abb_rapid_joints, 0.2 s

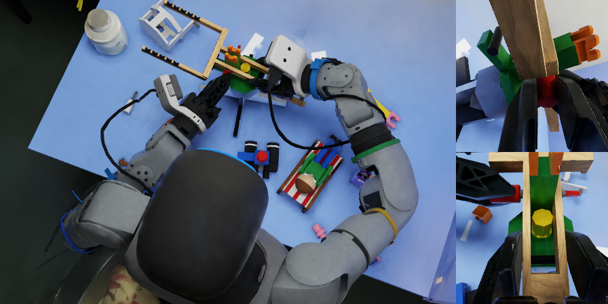R joints -68 -35 50 16 44 24 52, 315 43 156, 1 85 -52, 100 -2 -1, 33. L joints 9 27 -17 -42 -83 -2 27, 282 89 161, 96 -26 -11, -1 -41 91, 15. Camera -14 -32 1008, 20 8 -98, 36 -93 0
T_ROB_R: MoveAbsJ [-67.8,-35.2,50.3,15.6,43.6,23.9,51.5], vmax, fine, tool0;
T_ROB_R: g_MoveTo 32.6;
T_ROB_L: MoveAbsJ [8.8,27.1,-16.6,-41.9,-82.7,-2.1,27.2], vmax, fine, tool0;
T_ROB_L: g_MoveTo 14.8;

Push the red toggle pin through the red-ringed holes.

T_ROB_R: g_MoveTo 0.0;
T_ROB_L: MoveAbsJ [7.7,26.9,-16.2,-41.1,-83.2,-2.1,27.5], vmax, fine, tool0;
T_ROB_L: g_MoveTo 0.0;
